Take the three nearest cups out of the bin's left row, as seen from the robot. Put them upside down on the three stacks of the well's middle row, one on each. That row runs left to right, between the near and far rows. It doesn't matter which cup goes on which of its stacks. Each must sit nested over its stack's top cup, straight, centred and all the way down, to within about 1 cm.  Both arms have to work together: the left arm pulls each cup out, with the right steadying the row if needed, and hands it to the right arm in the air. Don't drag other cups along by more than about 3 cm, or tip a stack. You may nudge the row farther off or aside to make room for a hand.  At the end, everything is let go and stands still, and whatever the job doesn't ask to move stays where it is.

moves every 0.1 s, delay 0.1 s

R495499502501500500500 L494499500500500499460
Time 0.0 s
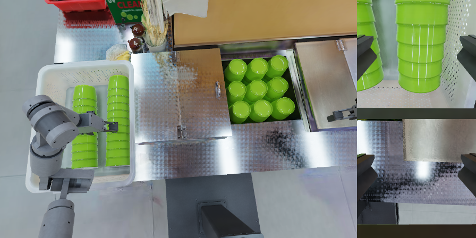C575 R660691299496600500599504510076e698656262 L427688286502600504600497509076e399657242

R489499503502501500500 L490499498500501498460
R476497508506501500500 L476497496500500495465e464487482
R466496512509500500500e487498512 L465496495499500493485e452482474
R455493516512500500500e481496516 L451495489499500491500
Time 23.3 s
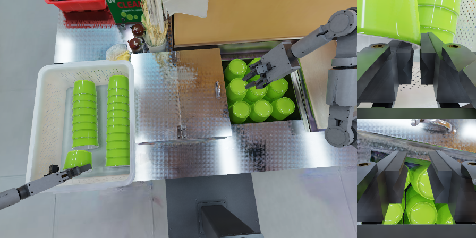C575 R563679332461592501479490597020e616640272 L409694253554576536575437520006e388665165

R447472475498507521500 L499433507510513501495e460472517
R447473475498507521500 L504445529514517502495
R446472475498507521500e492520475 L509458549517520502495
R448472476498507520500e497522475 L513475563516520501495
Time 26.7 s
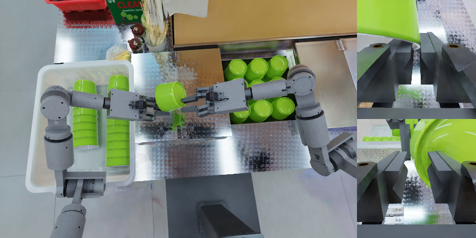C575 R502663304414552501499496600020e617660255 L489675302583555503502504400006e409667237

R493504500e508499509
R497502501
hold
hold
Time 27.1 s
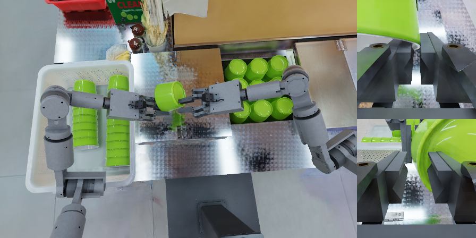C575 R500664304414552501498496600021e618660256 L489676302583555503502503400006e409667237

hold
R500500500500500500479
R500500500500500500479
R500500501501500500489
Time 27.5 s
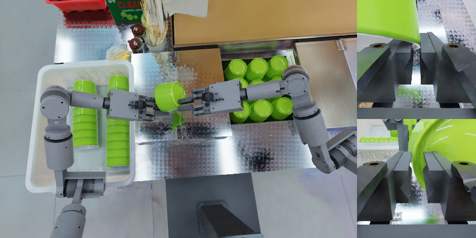C575 R501664304414552501498495600004e618660257 L489676302583555503502503400006e409667237

hold
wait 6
L500500500500500500525
L501500500500500500525
L501500500500500500522
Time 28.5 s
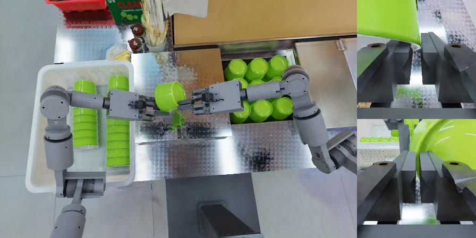C575 R500665304415552501499495600003e618660257 L489675302584555503502503400025e409667237

L499501500500500500505
hold
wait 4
R505497500 L495502500
R510494500 L489504500
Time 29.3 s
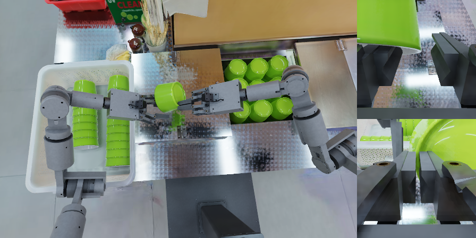C575 R501664304415552501498495600003e619660257 L489675302584555503501504400030e408667236

R521488501 L476507500499499500500
R531485502500500499497 L464511500
R545493510501498493497e527493526 L452505499493489499500
R556502518502497488497e530485535 L444498498486479497500
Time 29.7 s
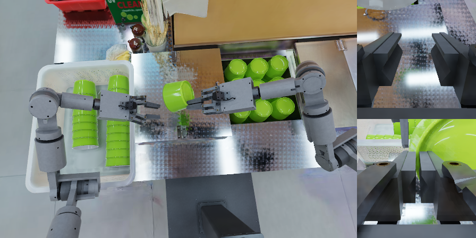C575 R513660304417556499496496600003e625658262 L475678302584554507508499400030e402666231

R562506524503496486497 L440496497484476497500
R561508524503495485497 L440495497484476496500
R562508524503496485497 L440495496484476496500
R562508524503496485497 L440495495483475497500
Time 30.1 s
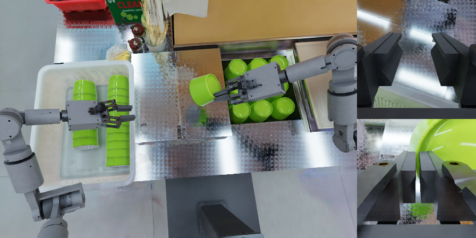C575 R539663314431572497489493599003e636651275 L450676301582553524542474413030e391666217

R563509524502496485497 L442497493483475497500
R563508524502496485497 L444498490484475496500e486498468
R562507524503496485497 L447501485484475496500e490500466
R562508524503496485497 L449503481484475497500
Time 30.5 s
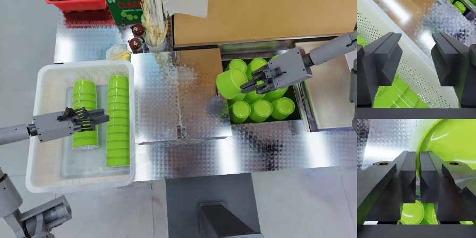C575 R565668323449586496480493598003e646642284 L427674297573555540567452443030e384665203

R562508524503496485497e516481513 L453507474483475497500
R563508524502496485497e514482511 L456510468483475497500
R562509523502496485497 L460515460483475497500
R561510524503496484497 L464518455483475496500
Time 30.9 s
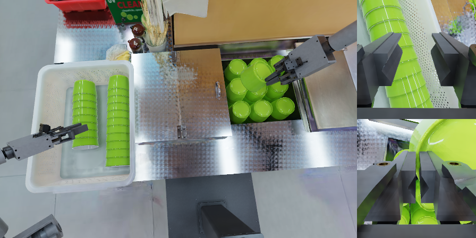C575 R591672333469595497471494595003e653635289 L408677284559564550578439485030e381664185

R551524522503496485497 L465524455485477496500
R541538520502497485497 L466530457486480497500
R523549514502497488497 L474535470491488498500
R508553509502497491497e487519490 L482537483497496500500
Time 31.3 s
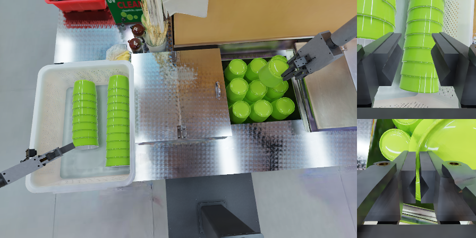C575 R609685342490599500465497594003e657634290 L394689268548571552575437518030e385665169

R500549505501498493497e482518490 L490527492
R498542504500499494497 L494517496
R499528503500499496497 L498508499
R499516502501499498497 L499502499
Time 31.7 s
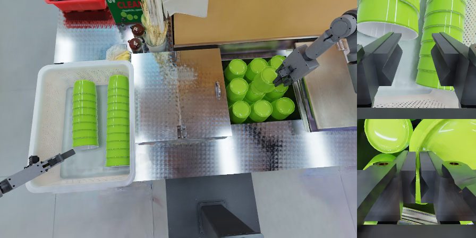C575 R608704343498600500462500593003e653639287 L392697266547571552575436519030e388667165

R500507500
R500502500e495502498
Re495501499
hold
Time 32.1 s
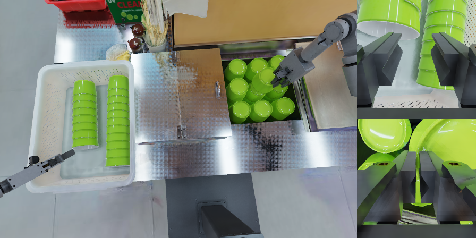C575 R608705344499600501462499592003e651640286 L392697266547571552575437519030e389667165

hold
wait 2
R500505500 L504505502
R500510499500501499497 L508509503
R501520499 L516519506
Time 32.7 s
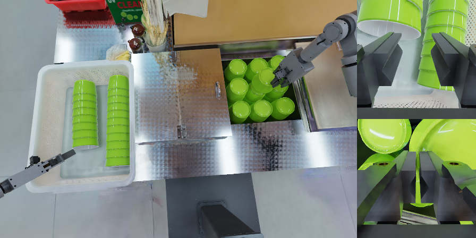C575 R608706344499600501462499593003e651642285 L393699266547571552575436520030e391668165

R501528499 L523527510
R501527498 L526531513
R500522499 L526531514
R501518500e493507494 L519523517
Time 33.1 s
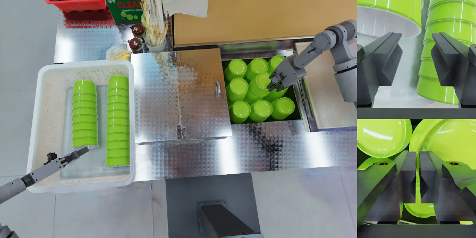C575 R609718343500600500463500593003e650645283 L403711271547571552575437519030e398673167

R500516500e492506494 L511516519
R499516499 L506510517
R500515500 L504507513
R500513500 L502503507
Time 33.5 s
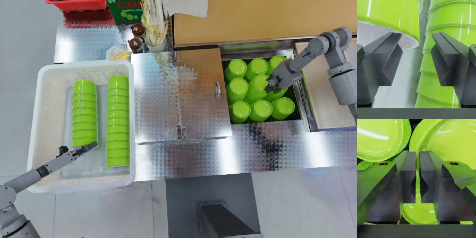C575 R608723344500600501463499593003e649648281 L406716278547571552575437519030e402676171

R500511499
R500506499
hold
hold
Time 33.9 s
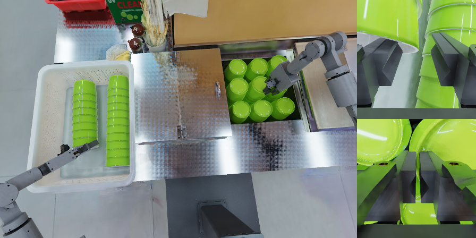C575 R608727343500600501463499593003e649649280 L406716278547571552575437519030e402676172

hold
hold
R500500500499500500519 L500500500500500500471
R500500500499500500519 L500500500500500500471
R500500501500500500516 L500500500500500500482
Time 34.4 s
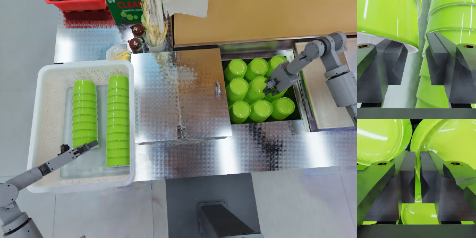C575 R609727343500600500463500593017e649648280 L406716278547571552575437519006e402676172

L500500500500500500495
L500500500500500500495
L500500500500500500495
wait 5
R500493499 L500502495
R500488499500501501500 L501504490
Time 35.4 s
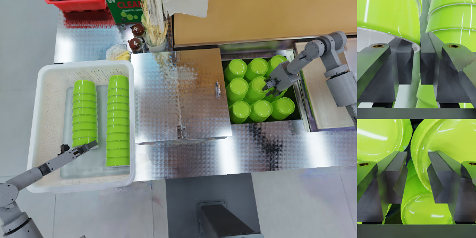C575 R609726343500600500462500593020e649648281 L406716278547571552575437518006e402676171

R501474498500501503500 L501502484499501500495
R502462497499501504500 L501499479
R502451497499502505500 L500498476500503499495
R500443496500503506500 L500498474500504499495
